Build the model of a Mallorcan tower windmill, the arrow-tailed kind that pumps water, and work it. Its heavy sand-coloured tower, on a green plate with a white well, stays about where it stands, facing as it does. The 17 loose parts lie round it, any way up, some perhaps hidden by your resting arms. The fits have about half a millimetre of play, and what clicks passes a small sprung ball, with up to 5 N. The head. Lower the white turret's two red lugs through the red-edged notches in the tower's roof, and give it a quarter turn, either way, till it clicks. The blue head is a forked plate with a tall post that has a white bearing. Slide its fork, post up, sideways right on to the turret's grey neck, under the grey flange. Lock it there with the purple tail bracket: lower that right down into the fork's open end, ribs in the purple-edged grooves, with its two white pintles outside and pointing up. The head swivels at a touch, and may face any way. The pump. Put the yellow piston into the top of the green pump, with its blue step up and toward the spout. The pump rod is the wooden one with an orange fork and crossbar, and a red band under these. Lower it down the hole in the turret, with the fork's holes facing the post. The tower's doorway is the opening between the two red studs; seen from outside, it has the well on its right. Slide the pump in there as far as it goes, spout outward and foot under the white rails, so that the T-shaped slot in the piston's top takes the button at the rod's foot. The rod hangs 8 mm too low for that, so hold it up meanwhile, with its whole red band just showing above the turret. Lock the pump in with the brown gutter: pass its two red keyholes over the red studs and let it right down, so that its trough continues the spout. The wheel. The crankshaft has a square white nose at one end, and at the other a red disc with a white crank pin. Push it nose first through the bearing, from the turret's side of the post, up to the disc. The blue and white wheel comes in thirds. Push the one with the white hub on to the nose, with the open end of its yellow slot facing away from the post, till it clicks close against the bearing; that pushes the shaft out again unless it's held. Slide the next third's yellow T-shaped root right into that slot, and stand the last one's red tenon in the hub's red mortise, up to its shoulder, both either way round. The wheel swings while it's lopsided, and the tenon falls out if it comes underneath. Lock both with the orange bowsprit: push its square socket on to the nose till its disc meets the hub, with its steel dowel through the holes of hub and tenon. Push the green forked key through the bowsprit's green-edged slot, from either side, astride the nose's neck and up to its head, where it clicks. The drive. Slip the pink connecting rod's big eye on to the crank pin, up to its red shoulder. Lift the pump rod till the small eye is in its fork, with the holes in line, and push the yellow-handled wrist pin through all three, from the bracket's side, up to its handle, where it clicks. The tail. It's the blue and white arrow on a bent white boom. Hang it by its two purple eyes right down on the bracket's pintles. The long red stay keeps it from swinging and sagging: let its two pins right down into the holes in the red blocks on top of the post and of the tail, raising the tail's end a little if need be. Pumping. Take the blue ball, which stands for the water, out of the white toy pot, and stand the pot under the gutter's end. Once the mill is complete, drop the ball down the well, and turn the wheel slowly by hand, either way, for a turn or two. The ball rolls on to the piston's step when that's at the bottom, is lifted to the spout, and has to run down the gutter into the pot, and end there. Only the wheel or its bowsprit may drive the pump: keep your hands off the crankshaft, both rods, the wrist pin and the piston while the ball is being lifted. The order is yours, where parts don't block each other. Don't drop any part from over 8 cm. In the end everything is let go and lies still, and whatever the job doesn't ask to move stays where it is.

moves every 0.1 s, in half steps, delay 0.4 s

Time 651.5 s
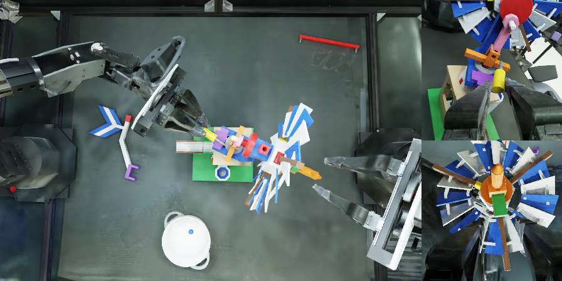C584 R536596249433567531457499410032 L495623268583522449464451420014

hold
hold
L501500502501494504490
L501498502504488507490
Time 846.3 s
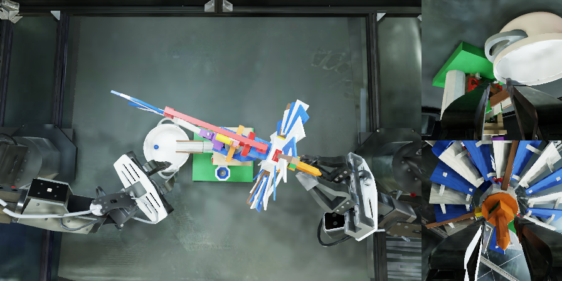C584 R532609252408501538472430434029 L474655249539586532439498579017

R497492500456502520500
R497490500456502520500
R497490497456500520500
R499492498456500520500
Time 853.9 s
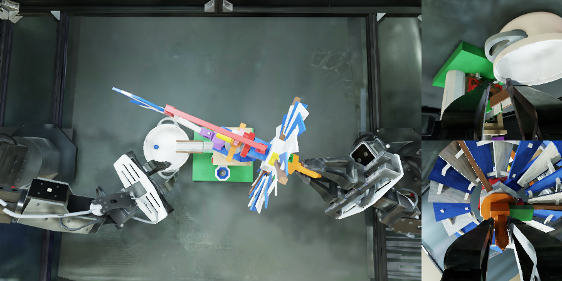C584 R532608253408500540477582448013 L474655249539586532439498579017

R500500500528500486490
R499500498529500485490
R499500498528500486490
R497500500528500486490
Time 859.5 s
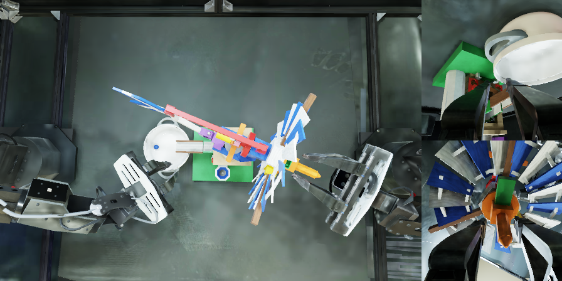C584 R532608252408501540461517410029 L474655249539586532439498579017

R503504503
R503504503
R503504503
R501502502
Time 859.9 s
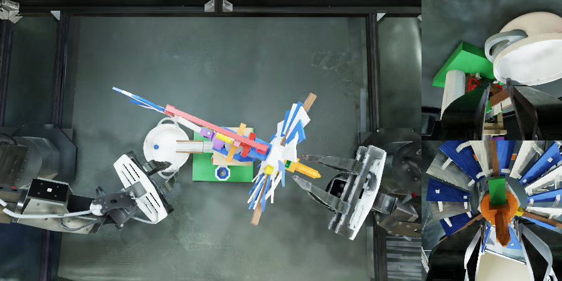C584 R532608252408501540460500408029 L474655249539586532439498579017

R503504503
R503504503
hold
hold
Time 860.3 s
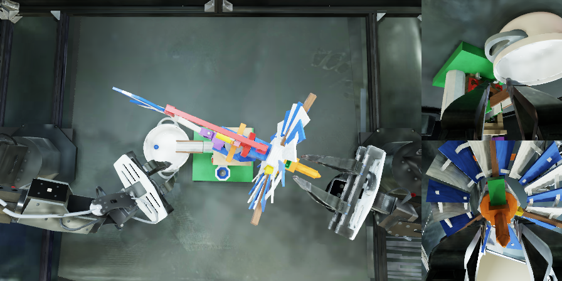C584 R532608252408501540460499408029 L474655249539586532439498579017

hold
R500500500485500507500
R500500500469500513500
R500498500462500517500
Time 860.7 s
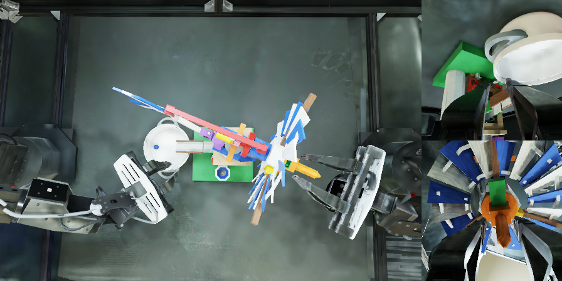C584 R532609252408501540460499408029 L474655249539586532439498579017

R499500498462498514500
R497500497461498516500
R497500497461498516500
R497498497460500519500
R497498497460500519500
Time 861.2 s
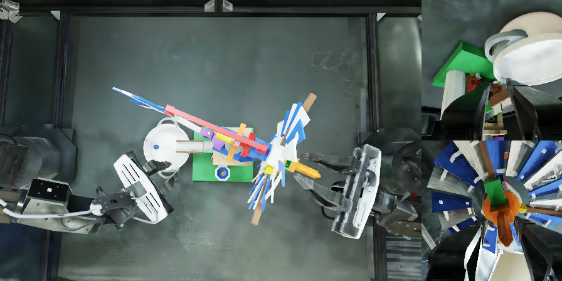C584 R532608252408501540461478411029 L474655249539586532439498579017

R499496498459500517500
R499498496459498517500
R499496496459500517500
R499494496459500517500
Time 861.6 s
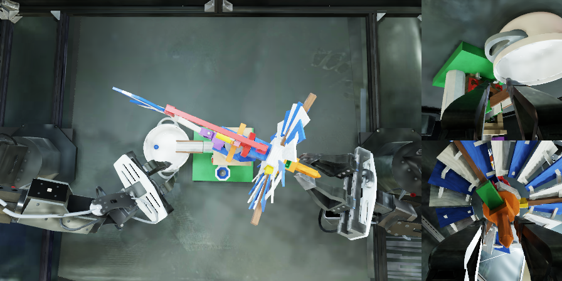C584 R532609252408501539465452419029 L474655249539586532439498579017

R498496494459498517500
R496494495458500518500
R496494495456500520500
R496492495456500520500
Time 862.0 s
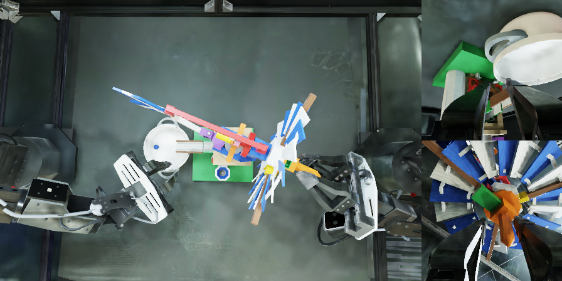C584 R532609252408501539471430434029 L474655249539586532439498579017

R496492495458500518500
R496492495458500518500
R496492495456498520500
R496492495456498520500
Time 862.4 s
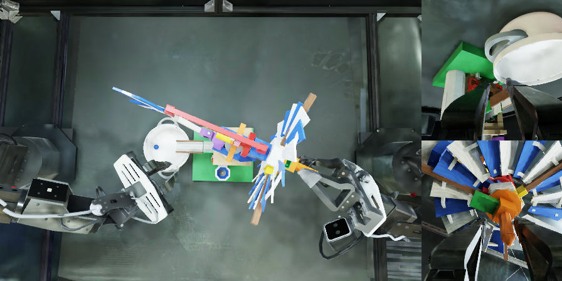C584 R532609252408501538480413455029 L474655249539586532439498579017

R496492495472500514500
R497492497487500506500
R497490497495500504500
R496492495
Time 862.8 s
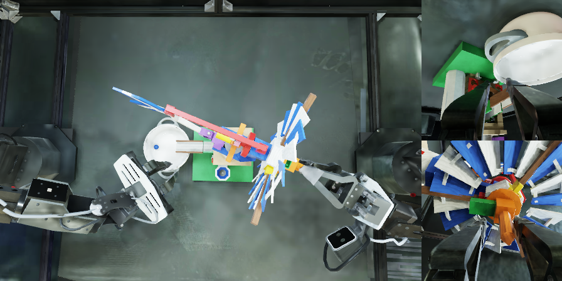C584 R532609252407501538492402482029 L474655249539586532439498579017

R496492495497500503471
R496492495497500503471
R497494497496500501485
R499500498497500500488
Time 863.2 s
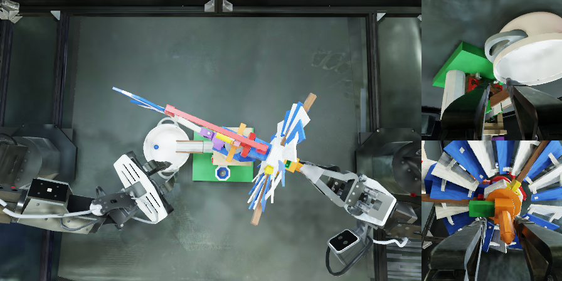C584 R532609252407501538494401486029 L474655249539586532439498579017

R499500498497500500488
R500500500500500500488
hold
hold
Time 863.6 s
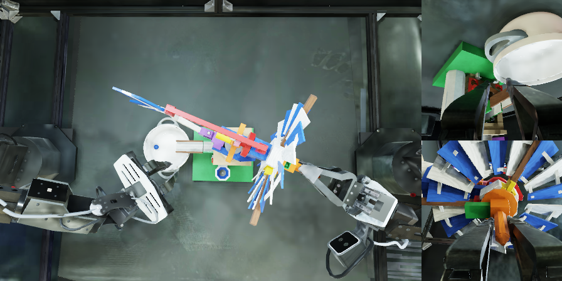C584 R531608251408500538495401487013 L474655249539586532439498579017

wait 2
R500500500512500495490
R500500500523500490490
R500500500529500488490
R500500500531500487490
R501502502532500485490
R501502502532500485490
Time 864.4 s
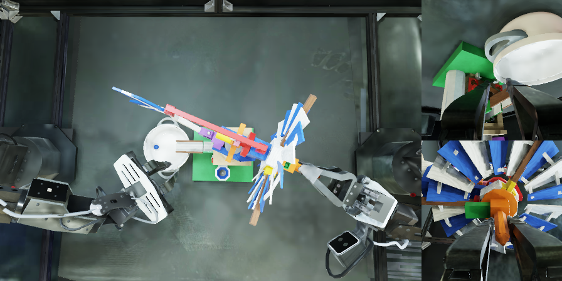C584 R531608251408500538493402484013 L474655249539586532439498579017

R500500503532500488490
R501502504532500488490
R501504504534500487490
R502504506535502485490
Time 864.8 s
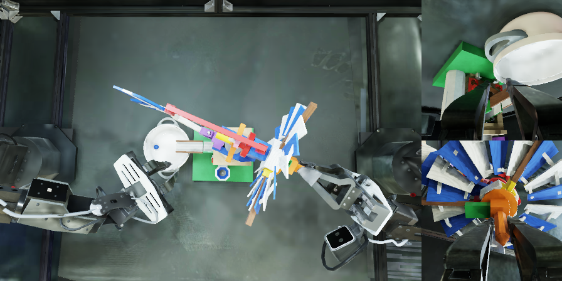C584 R531608251407501538484409463013 L474655249539586532439498579017

R502502506534502487490
R501502504534502487490
R502504506534502487490
R502504506535502485490
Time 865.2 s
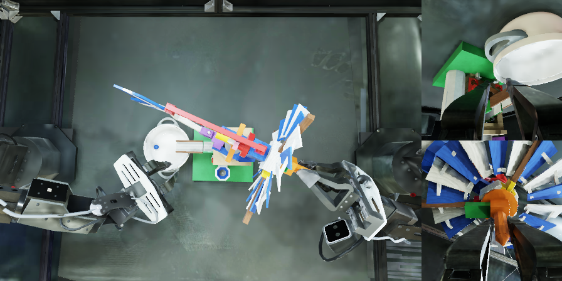C584 R531608251407501538478419446013 L474655249539586532439498579017

R502502506535502485490
R504504507535502485490
R502504506534502487490
R504504507534502487490
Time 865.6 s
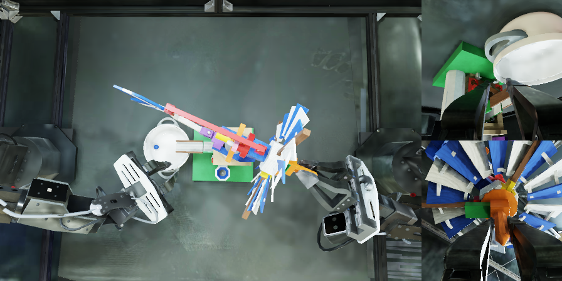C584 R531608251408501538472431434013 L474655249539586532439498579017

R504504507535502485490
R502502506535500485490
R504502507535502485490
R502502506535502485490
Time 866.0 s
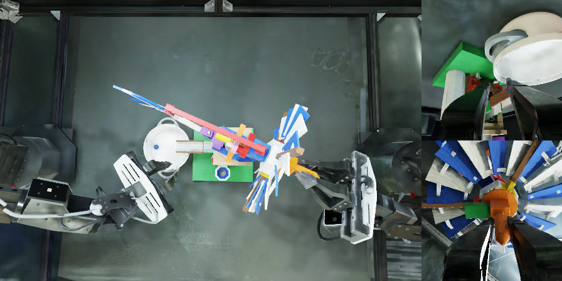C584 R531608251408501538467448422013 L474655249539586532439498579017

R502504506534502487490
R504504507534502487490
R502504506535500485490
R502504506535500485490
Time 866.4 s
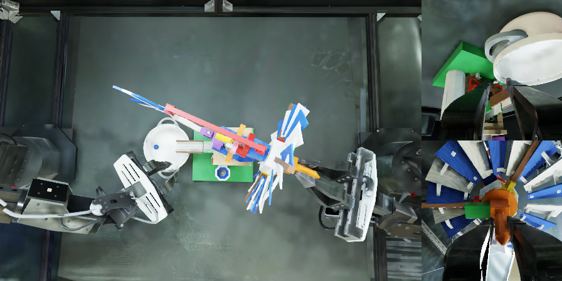C584 R531608251408501539463470412013 L474655249539586532439498579017

R502504506535500485490
R502504506535502485490
R504502505535502485490
R504504505537502484490
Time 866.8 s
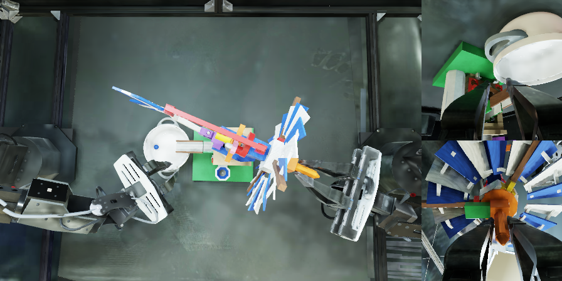C584 R531608251408501539461491408013 L474655249539586532439498579017

R502504506523502490490
R502502506512500495490
R503502503506500498490
R504502505
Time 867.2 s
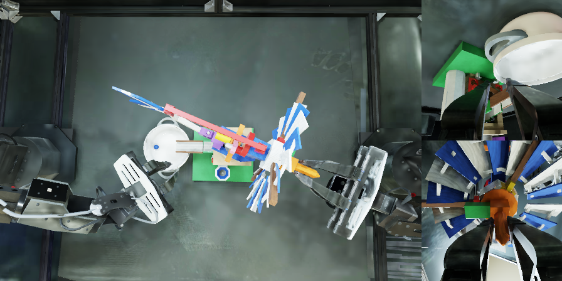C584 R531608252408501540461513409013 L474655249539586532439498579017

R502504506506500498490
R502504506
R501504504
R503504503
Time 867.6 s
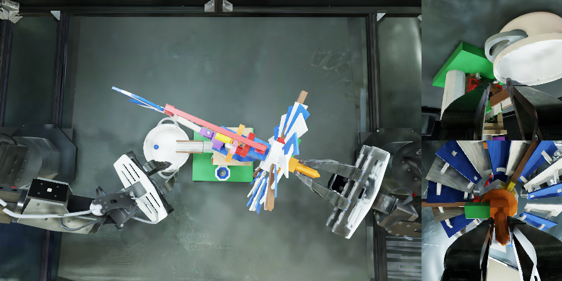C584 R531608252408501539461516409013 L474655249539586532439498579017

R501502504
R500502503
R501502502
hold
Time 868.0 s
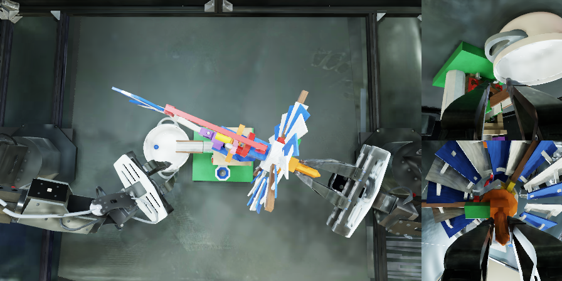C584 R532608252408500539462518409013 L474655249539586532439498579017

R500502500512502495490
R500502500523502490490
R500502500529502488490
R500500500529500488490
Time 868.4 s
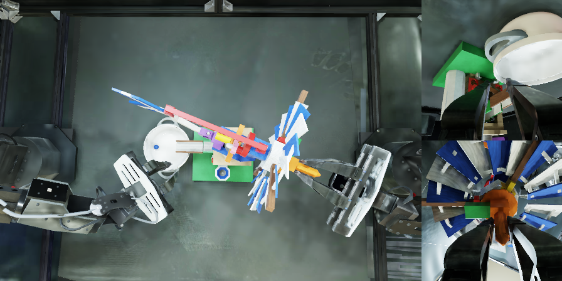C584 R532608252408501539462518409013 L474655249539586532439498579017

R500502500529500488490
R500500500531500487490
R500500500531500487490
R500500500529500488490
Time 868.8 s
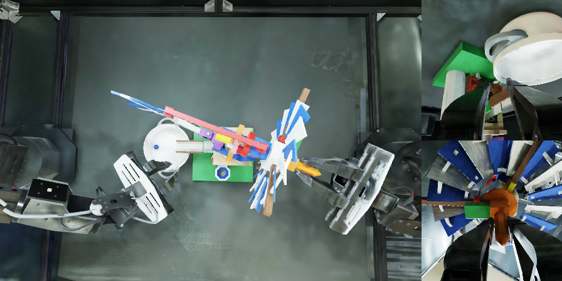C584 R532608252408500540462533413013 L474655249539586532439498579017

R499500498529500488490
R499500498531500487490
R500500500531500487490
R500500500531500487490
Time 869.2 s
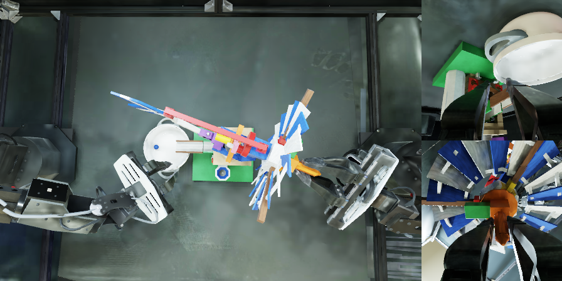C584 R532608252408500540466553422013 L474655249539586532439498579017

R500500500531500487490
R500500500531500487490
R500498500529500488490
R500498500529500488490
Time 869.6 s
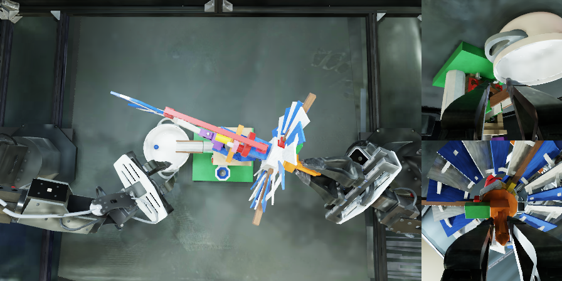C584 R532608252408500540472571436013 L474655249539586532439498579017

R499498498529500488490
R499498498531500487490
R499498498531500487490
R499498498531500487490
